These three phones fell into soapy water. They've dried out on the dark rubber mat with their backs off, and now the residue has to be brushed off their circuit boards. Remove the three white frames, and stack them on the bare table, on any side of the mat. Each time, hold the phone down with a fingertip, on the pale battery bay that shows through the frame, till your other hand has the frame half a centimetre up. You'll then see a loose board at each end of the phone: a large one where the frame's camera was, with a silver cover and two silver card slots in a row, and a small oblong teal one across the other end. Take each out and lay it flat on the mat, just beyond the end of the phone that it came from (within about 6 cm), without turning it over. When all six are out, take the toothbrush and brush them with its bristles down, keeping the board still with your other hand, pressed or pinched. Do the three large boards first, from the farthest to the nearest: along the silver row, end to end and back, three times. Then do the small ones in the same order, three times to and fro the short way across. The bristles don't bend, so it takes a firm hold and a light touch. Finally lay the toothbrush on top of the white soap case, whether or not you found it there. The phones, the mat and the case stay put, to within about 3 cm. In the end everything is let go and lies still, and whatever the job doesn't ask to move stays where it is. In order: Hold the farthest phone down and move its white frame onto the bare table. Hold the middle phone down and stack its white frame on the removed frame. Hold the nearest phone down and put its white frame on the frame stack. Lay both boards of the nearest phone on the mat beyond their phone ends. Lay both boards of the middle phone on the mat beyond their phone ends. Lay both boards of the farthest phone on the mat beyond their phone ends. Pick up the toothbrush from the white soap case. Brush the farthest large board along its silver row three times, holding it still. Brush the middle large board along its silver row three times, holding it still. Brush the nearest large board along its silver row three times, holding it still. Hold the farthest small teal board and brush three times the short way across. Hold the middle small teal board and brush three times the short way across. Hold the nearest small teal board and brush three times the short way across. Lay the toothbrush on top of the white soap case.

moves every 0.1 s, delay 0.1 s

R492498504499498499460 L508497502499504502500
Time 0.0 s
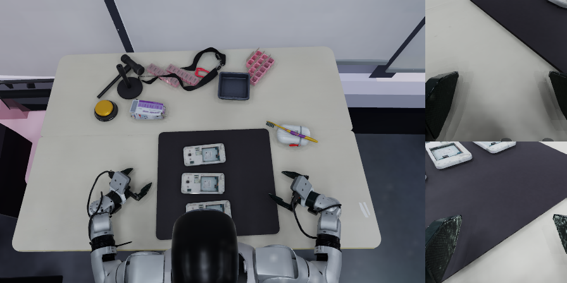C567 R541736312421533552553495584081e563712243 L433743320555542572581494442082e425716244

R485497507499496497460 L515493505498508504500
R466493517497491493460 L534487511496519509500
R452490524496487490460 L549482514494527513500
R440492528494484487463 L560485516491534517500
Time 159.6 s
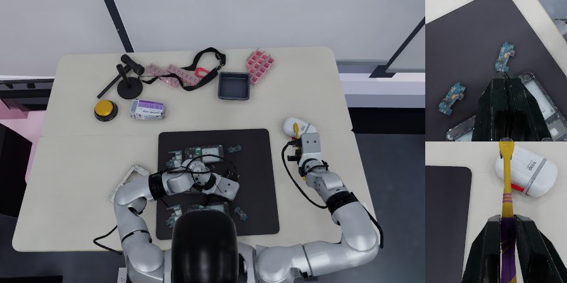C567 R559719335496567574599495510011e570668260 L510725293560573467455496411000e440696289

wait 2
R501500499500500499490e500499499
R507496498501500497490e501498496
R516491496502500494490e501495491
R525486493503501491490e502494486
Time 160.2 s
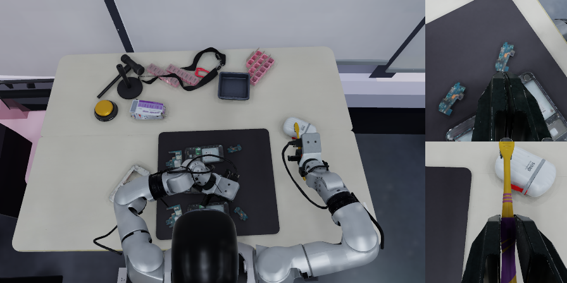C567 R561718335497567574599494509011e570668259 L510725293560573467455496411000e440696289

R531482490504502488490e502493482
R537480485505503486490e503495477
R540480481505504486490e503498473
R541484476504505487490e503503469
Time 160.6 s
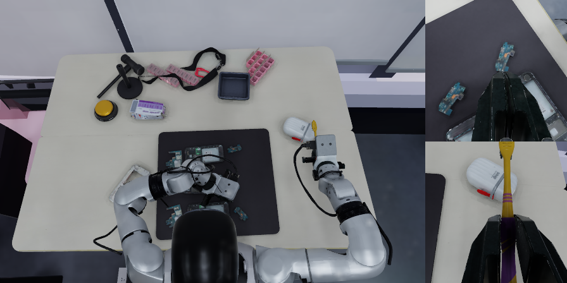C567 R572709332508560580598481504011e571666252 L510725293560573467455496411000e440696289

R542497467501507489490e502509468
R539506463500508491490e501515467
R532512465500507494490e500521468
R523518469500505497490e499528472
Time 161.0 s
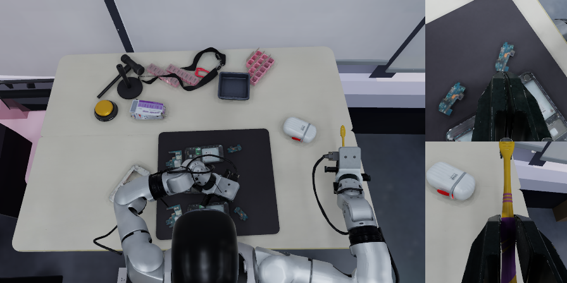C567 R587702322523550583595470492011e572669240 L510725293560573467455496411000e440696289

R512527474500503500490e498534476
R501534480501502502490e496539481
R489539489501499505490e494542487
R479541498501496506490e492543494
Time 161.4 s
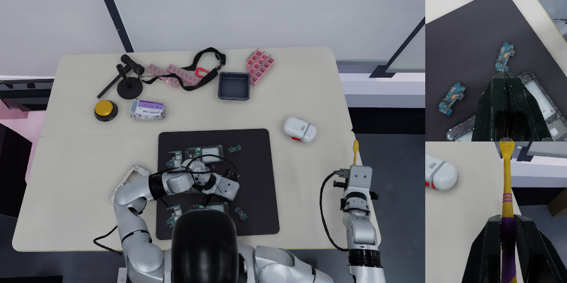C567 R593709314528546585595475483011e571683231 L510725293560573467455496411000e440696289

R469540506501493507490e491543500
R461536513502491507490e489541505
R456529518503490507490e489537509
R453523520503489506490e488532512
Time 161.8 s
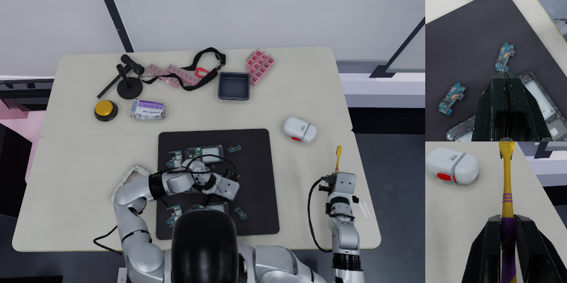C567 R584721316518542589598487486011e568699231 L510725293560573467455496411000e440696289

R455516520503489505490e489526512
R459511518503489503490e491520512
R466507513502490502490e493514509
R476504508501492500490e496507506
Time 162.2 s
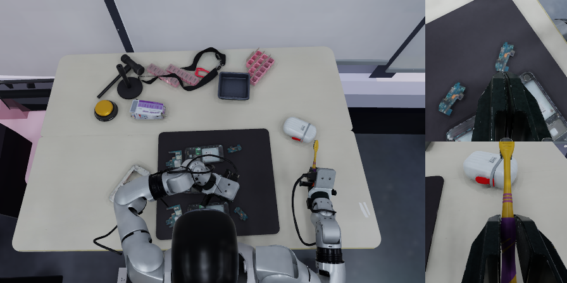C567 R570725322507538592600497494011e563709235 L510725293560573467455496411000e440696289

R485501504500495499490e499502503
R491500502499496498490
R493499501500497498490
R494500500500497498490
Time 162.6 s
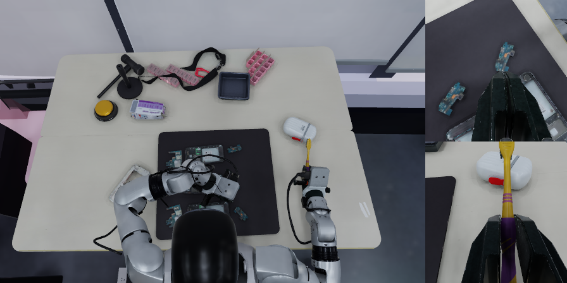C567 R567726324503537593600498497011e562711236 L510725293560573467455496411000e440696289

R494499500500497498490
R495499501500497498490
R495499501500497498490
R495499501499497498490
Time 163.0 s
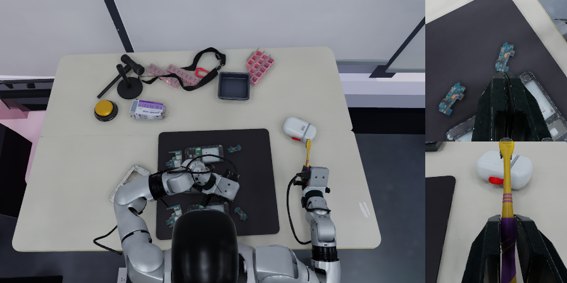C567 R567726324503537593600498497011e562711236 L510725293560573467455496411000e440696289

R495499501500497498490
R495499500
R495499500
R495499500
R495499501
R495499501
R495503499
R495508497
R495518493
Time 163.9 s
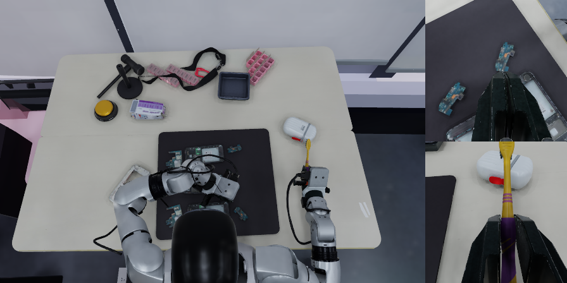C567 R567727323503537593600498498011e562711235 L510725293560573467455496411000e440696289

R495525490
R495526492499497498490
R494523495500497498490
R494519498500497498490
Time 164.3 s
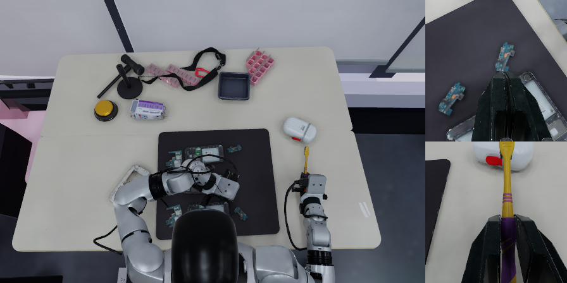C567 R567735321503537593600498497011e559713232 L510725293560573467455496411000e440696289

R494520498499497499490
R494522497496497499490
R494522496496497499490
R493519495496497499490
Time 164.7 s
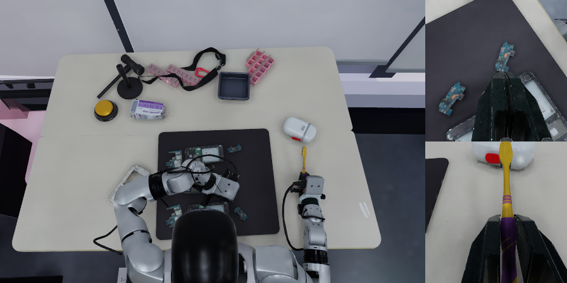C567 R567738322503533594600497497011e557715233 L510725293560573467455496411000e440696289

R494517494495498500490
R494514494495498500490
R494513494494498500490
R494507494494498500490
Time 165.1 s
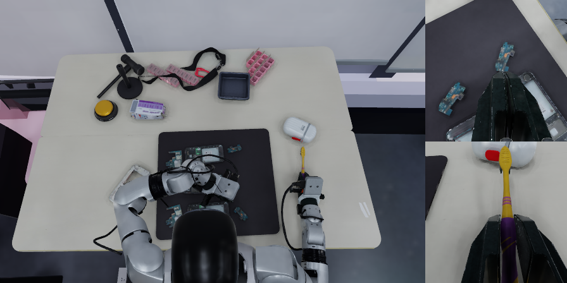C567 R567739322504532595600497497011e556715233 L510725293560573467455496411000e440696289

R493502495494498500490
R493483499494499501490
R495463504495501500490
R494449514496503500490
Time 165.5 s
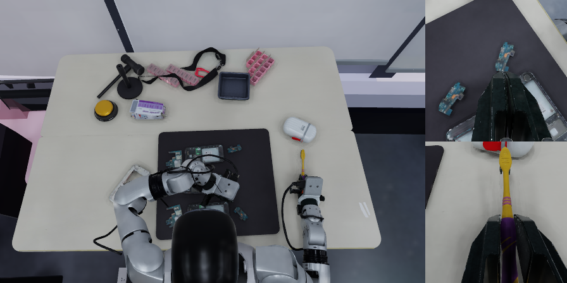C567 R567738321505538592600497496011e558715234 L510725293560573467455496411000e440696289

R493451520496504501490
R493472529493507501490
R495492534491509501490
R496505539488511501490
